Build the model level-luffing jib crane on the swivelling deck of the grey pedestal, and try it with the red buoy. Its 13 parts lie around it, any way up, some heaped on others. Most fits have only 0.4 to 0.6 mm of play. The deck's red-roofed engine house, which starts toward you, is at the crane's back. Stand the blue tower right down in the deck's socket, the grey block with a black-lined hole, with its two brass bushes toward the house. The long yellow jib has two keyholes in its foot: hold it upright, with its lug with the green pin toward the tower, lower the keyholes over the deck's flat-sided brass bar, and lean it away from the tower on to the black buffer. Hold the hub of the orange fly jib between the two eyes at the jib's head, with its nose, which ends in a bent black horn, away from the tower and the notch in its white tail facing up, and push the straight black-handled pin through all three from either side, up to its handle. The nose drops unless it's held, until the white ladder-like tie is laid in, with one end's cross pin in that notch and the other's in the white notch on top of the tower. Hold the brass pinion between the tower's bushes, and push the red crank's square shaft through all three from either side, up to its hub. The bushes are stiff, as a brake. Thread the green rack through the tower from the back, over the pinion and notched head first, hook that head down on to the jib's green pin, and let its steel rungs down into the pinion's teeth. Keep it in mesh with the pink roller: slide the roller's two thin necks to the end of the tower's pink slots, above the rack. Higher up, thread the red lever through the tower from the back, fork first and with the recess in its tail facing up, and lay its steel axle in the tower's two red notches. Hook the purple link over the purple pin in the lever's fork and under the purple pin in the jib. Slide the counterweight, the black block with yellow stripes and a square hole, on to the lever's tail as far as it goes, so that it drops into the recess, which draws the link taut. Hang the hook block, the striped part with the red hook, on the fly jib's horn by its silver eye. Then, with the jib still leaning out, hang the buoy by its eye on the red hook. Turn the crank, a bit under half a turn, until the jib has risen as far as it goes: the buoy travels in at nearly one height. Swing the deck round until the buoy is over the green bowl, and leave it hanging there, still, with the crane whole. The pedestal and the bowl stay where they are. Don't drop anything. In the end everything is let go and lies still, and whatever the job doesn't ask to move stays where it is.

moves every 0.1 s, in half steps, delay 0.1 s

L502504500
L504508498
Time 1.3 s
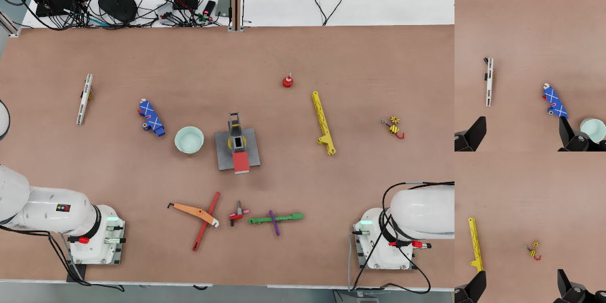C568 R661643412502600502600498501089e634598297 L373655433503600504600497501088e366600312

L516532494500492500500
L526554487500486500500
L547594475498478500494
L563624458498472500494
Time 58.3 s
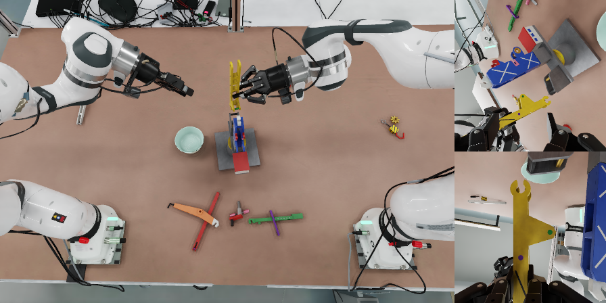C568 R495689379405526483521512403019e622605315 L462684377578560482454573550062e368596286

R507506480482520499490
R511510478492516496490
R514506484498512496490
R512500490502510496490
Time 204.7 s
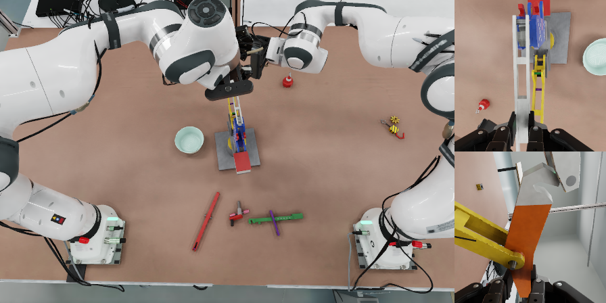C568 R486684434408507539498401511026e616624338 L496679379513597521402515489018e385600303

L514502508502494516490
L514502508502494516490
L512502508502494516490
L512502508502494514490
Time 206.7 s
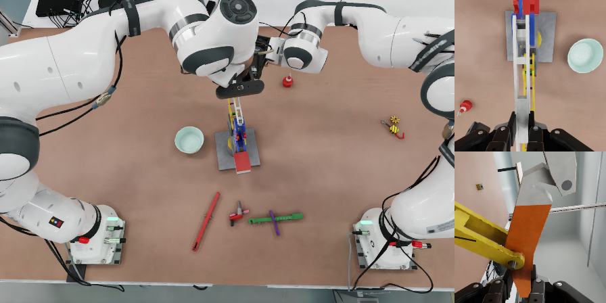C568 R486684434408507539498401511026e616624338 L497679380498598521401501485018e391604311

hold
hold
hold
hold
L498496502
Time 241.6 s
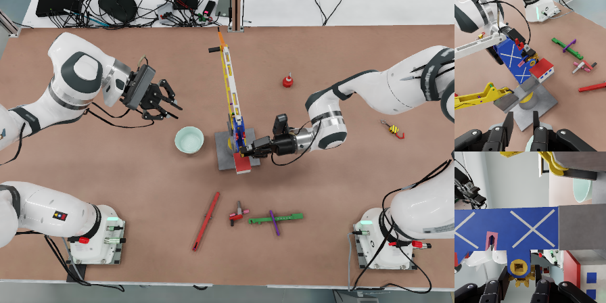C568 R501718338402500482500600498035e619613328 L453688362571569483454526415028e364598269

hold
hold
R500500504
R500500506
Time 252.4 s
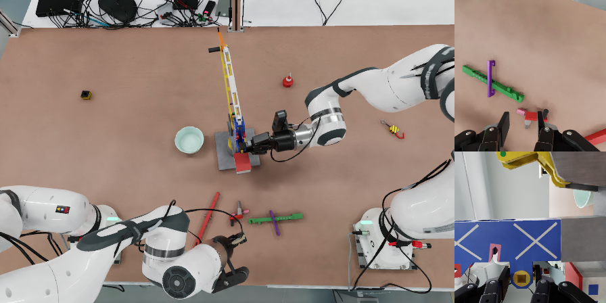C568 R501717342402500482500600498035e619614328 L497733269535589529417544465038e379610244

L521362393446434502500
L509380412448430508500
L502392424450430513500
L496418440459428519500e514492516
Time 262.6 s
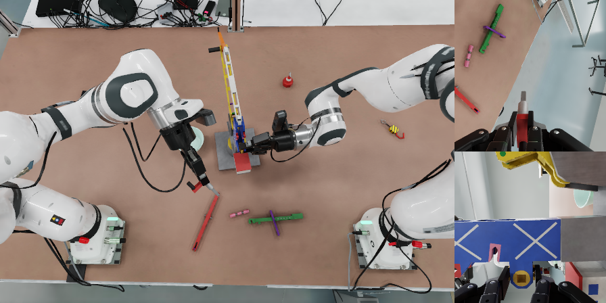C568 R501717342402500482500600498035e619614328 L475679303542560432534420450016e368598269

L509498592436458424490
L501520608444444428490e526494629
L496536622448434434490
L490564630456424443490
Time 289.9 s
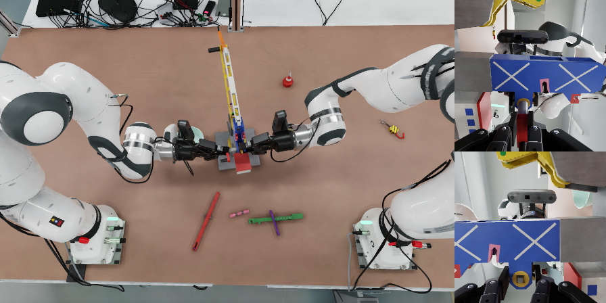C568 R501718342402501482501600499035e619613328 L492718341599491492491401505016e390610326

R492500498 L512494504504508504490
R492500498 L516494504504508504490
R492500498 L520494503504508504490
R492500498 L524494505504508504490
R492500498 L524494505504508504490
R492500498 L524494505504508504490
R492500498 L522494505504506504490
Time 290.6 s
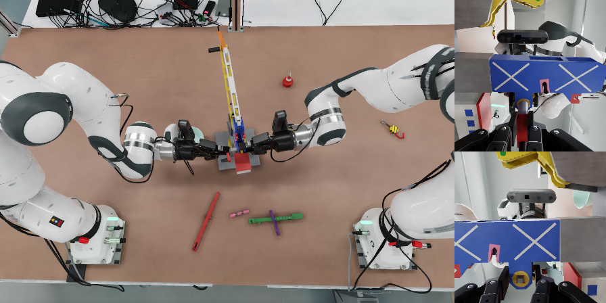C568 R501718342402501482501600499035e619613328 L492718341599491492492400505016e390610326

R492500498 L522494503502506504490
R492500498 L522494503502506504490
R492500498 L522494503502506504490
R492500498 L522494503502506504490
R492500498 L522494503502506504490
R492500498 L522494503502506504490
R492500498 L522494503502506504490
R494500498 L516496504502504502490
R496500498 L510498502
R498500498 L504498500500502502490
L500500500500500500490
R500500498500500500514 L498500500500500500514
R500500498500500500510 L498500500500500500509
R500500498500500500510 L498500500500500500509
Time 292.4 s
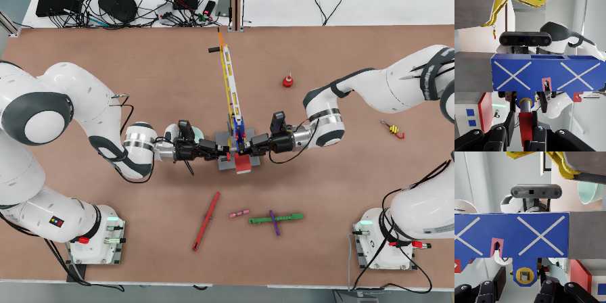C568 R499716340402499480499600499045e619613328 L492718341599491492492400505025e390611326

R510512516 L498496500
R508510512 L498496500
R506508506
R504506500
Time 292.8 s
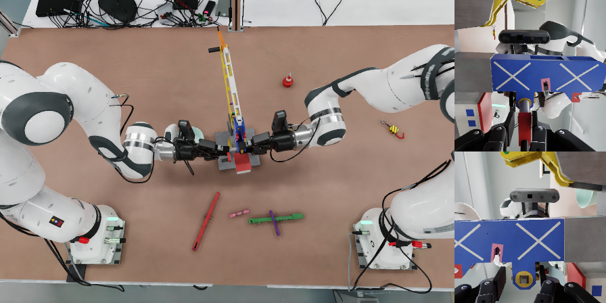C568 R500717342402500482500600499045e619613328 L492718341599491492492400505025e390611326

R502506496
R500504496
R500504494
R500502496
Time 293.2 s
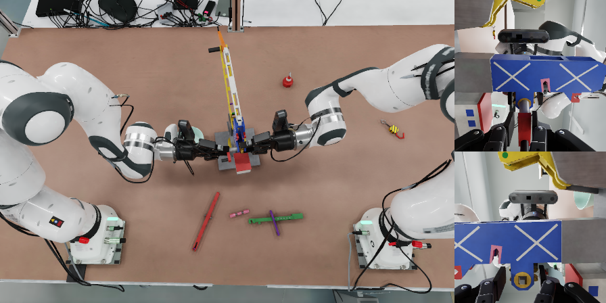C568 R501717342402500482500600499045e619613328 L492718341599491492491400505025e390611326

R500502496
R500500496
hold
hold
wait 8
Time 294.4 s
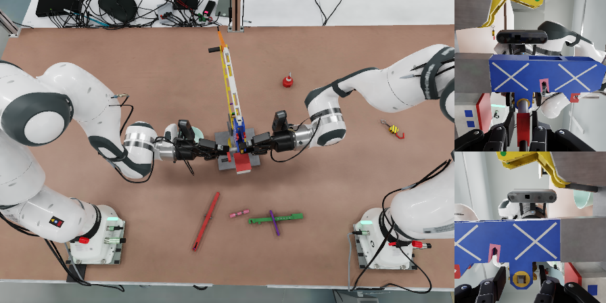C568 R501718342402500482500600499045e619614328 L492718341599491492491400504025e390610326

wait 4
L498500502
R502500502 L498502502
R512500504 L488502502
R520500505 L478502503
R538500509 L456500501
R554498512502500498500 L440498502
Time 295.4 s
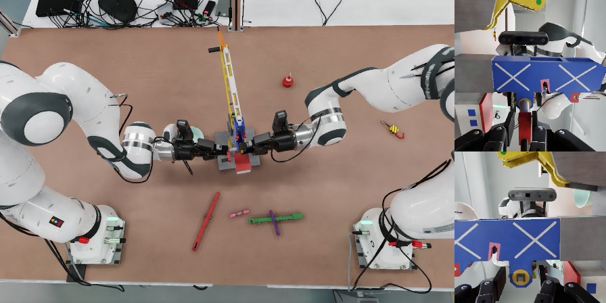C568 R501718342402500481501600500045e620614328 L490718342599492493492400504025e389610326

R575496520512498496500 L416480496502508498500
R589488523522496493500 L398462493504512498500
R601472531544490491500 L381436478506520500500
R609458535562484486500 L369416460508524502500
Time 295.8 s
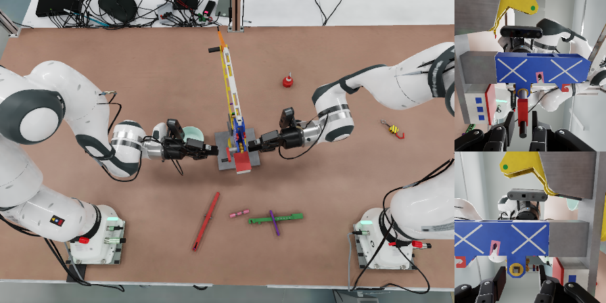C568 R510720345402504479503600506045e623612327 L480717341599491489492400503025e385608323

R615438539576478484500 L376412424512538506500
R617422539585476479500 L387418393516550512500
R619404534589476479500 L412446371525564517500
R621394530593476479500 L434474364531574523500
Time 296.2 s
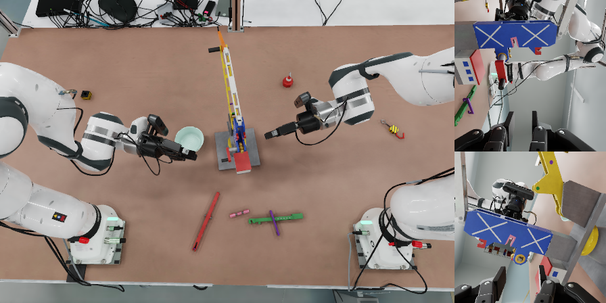C568 R525715354406519473507591542045e624604313 L463706330595495468494400498025e375600310

R621392522593476481500 L452502375539580527506
R619392516594476483500 L467524389545584529506
R610404511592474487500 L479540411551586527507
R602416509590474489500 L488546432555588526500
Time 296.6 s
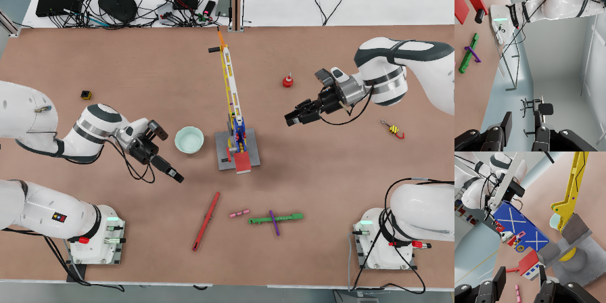C568 R542701361412541475505560580045e620598288 L454704309575512435500402481031e371597295

R586438505584474492500 L495546456559588522500
R572456506576476494500 L501544472561586518500
R554472500560480496500 L514538488562586512500
R540480499546484499500 L526534497564584508500
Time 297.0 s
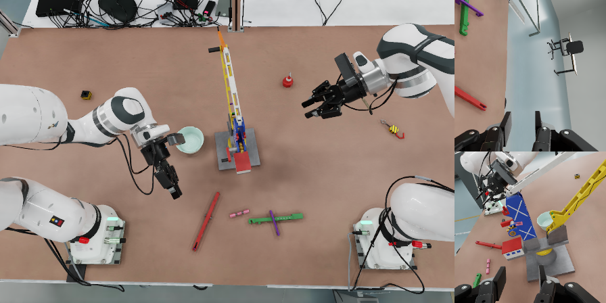C568 R554693364418555484495522597045e616598272 L451710299538539416494411455033e373597291

R528486495530490499500 L544526507564582502500
R518490495518496499500 L558520512566582498500
R512490496510500500500e505502474 L580512516564582492506
R510488496506500500500e505502476 L599506517564580488506
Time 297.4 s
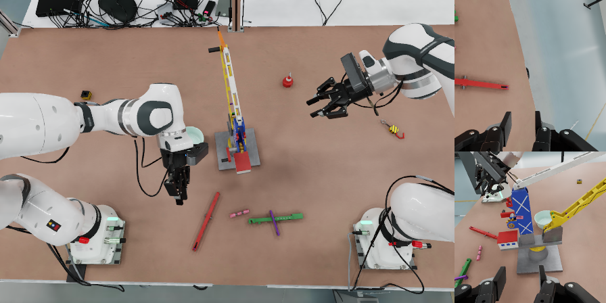C568 R557693365419557487489508599045e615598268 L455713296504566425471429436033e375597288

R508488494 L624498510561580482506
R504486492 L646492504559578478500
R502488492 L672488489555578474500
R502490492 L691486478553576472500
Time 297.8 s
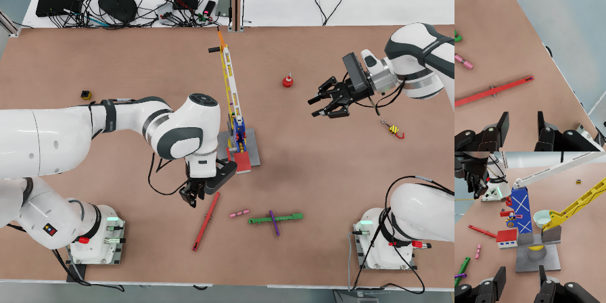C568 R558692365419557488489506599045e615598267 L468711295485588456439457434039e378597285

R502494492 L707494462545570469500
R500498494 L719502449539566469500
L715534448527554471500
L711560450519546475500
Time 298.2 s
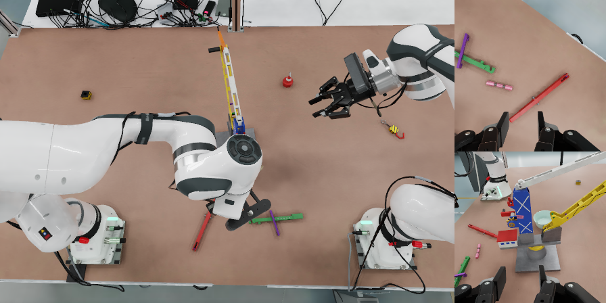C568 R558691364419558489489505599045e615599265 L492708289489599489413485453039e387599289

L693602466509532482500
L676632481502522488500
L652648497498512492500
L632652508498508494500
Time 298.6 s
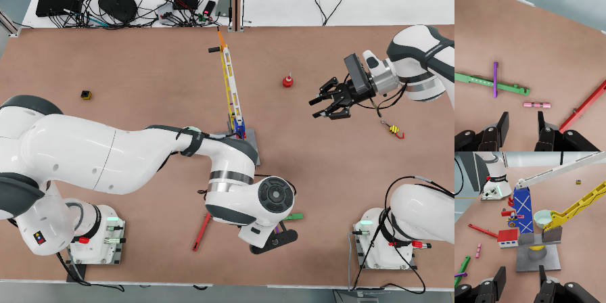C568 R558692364419558489489505599045e615599264 L514719282497600500405497470039e404607297

L610638511498504496500
L594624509498502496500
L574600508
L562586508500500494500
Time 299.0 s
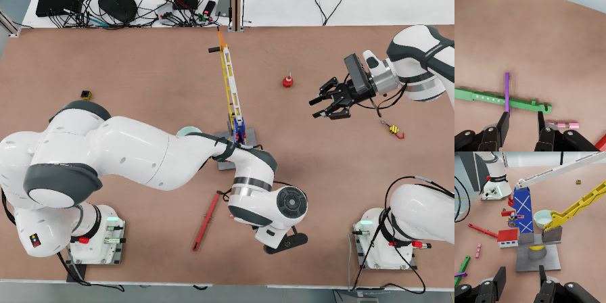C568 R558692364419558489489505599045e615599264 L524739282497600500404497473039e420618302

L550562511500500494500
L542544511
L538528511
R498498504 L536520511
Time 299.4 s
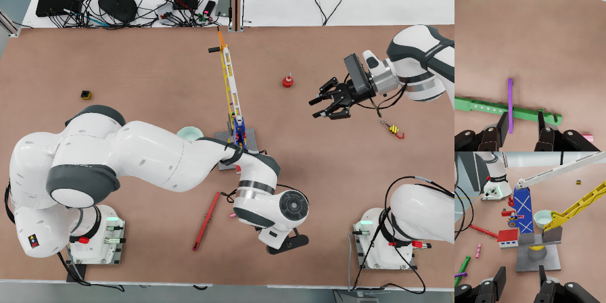C568 R558692364419558488489505599045e615599264 L527747282498600500404498474039e424623303

R498500504 L534516511
R498500504 L534518511
R498500504 L528518507
R498500504 L522518503
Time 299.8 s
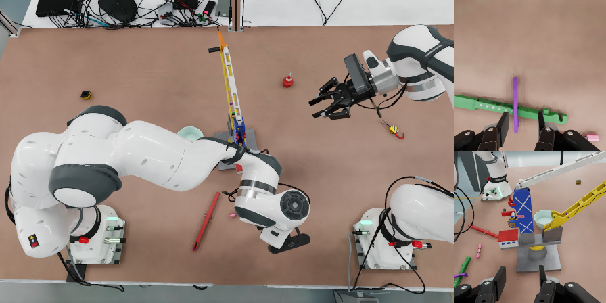C568 R558692363419558488489505599045e615599264 L529747283499600500404500473039e425624303

R498498504 L512514502
R500498504 L506506500
R500496504
R498496504 L496492500
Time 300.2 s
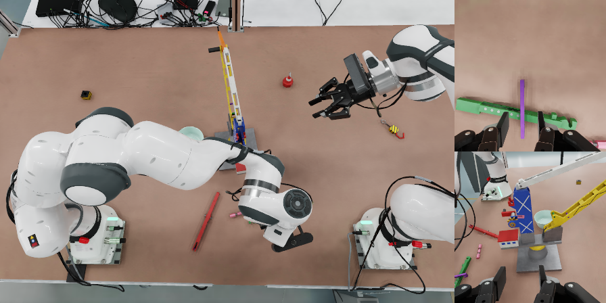C568 R558692364419558488489506599045e615599265 L532750283500600499404500473039e428627304

L494490498
L494492498
L492492498
L492492500
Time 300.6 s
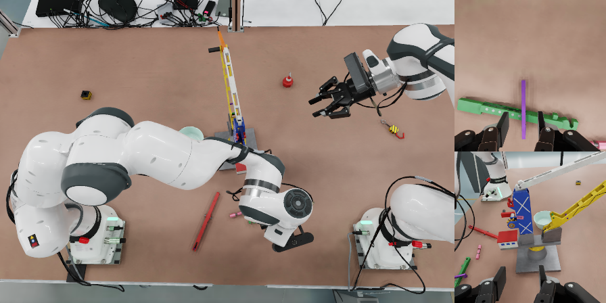C568 R558691364419558488489506599045e615598265 L532750283500600499404500473039e428628304

L492492500
L492494502
L490496502
L490500502
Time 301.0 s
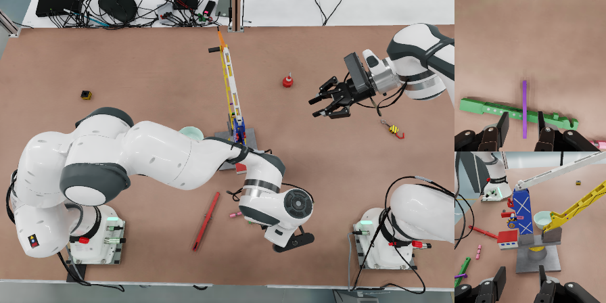C568 R558691364419557488489506599045e615598265 L533749283501600499404500473039e427627304

L488502500
L490502502
L494500502
L498500502
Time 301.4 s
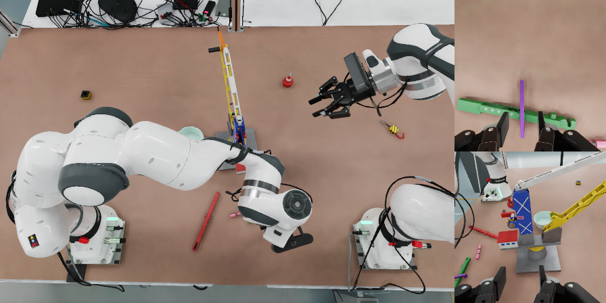C568 R558691364419557488489506599045e615598265 L531749283500600500404500473039e427627304

hold
hold
hold
hold
hold
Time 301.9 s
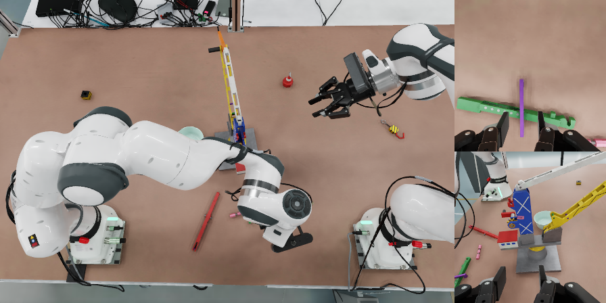C568 R558691364419558488489506599045e615598265 L531749283500600500404500473039e427627304

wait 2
L502502496
L504502494
L511508482500500500493
L519512469500500500493
L523522461500500500491
L527534461
L527546471
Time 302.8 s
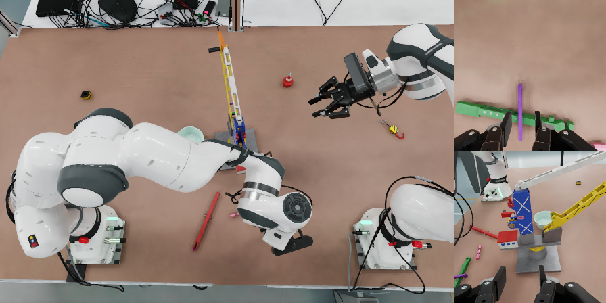C568 R558691364419558488489506599045e615598265 L531749280500600500404500473031e427627303

L530556485
L532550495
L534548497
L534542497
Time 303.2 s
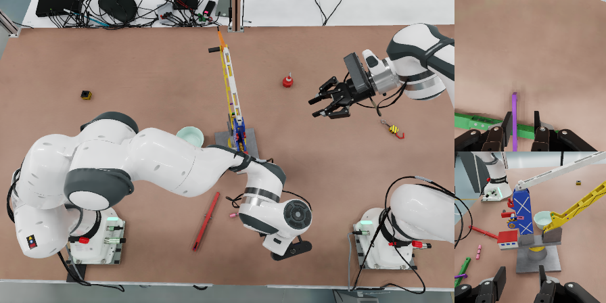C568 R558691364419557488489506599045e615598265 L530754278498600500404498473030e429629302

L534538495
L532534495
L532532495
L532534495
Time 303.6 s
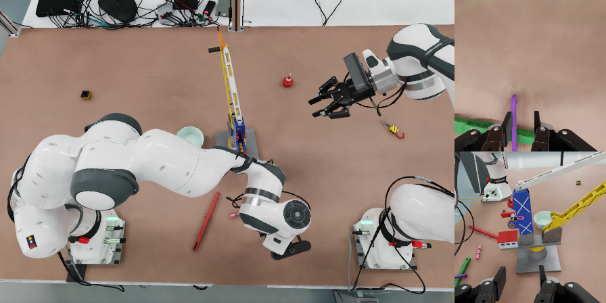C568 R558691364419557488489506599045e615598265 L531757278498600499404498473030e431631303

L532530495
L532530493
L532530493
L532526493
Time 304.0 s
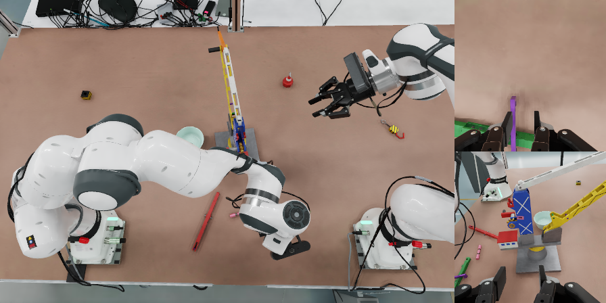C568 R558691364419557488489506599045e615598265 L531759278498600499404498473030e431632303

L532524495
L532524495
L530524495
L526524493
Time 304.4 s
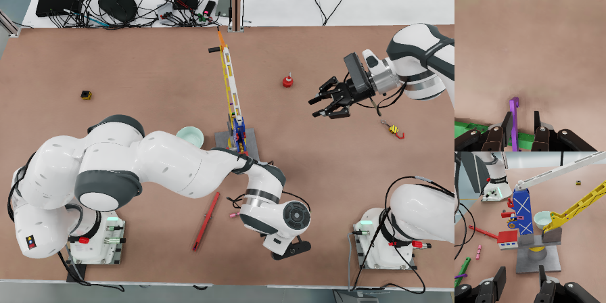C568 R558691364419557488489506599045e615598265 L532760278499600500404499473030e432633302

L518518493
L510508498500500498470
L506498502500500498470
L500490504500500500472
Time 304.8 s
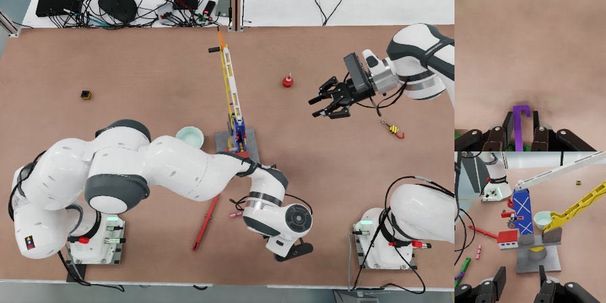C568 R558691364419557488489506599045e615598265 L535764277500600500404500473024e434636302

L498488504500500500479
L494490502500500500479
L494492502500500500479
L492492502
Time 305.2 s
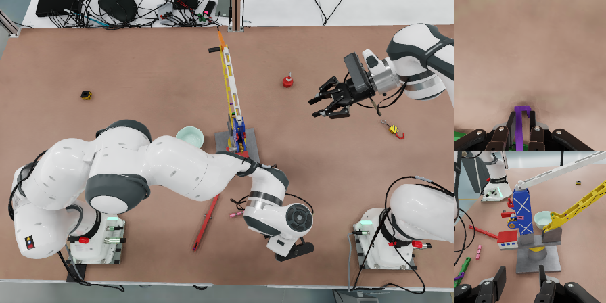C568 R558691364419557488489506599045e615598265 L536763277501600500404500473020e435636302

L492492502
L492492502
L492492502
L492494502
L492496502
L490498500
L490500500
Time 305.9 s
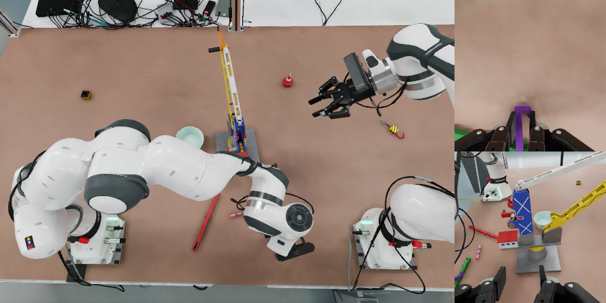C568 R558691364419557488489506599045e615598265 L536762278501600500404501473020e434636302

L492500500
hold
hold
L502500496
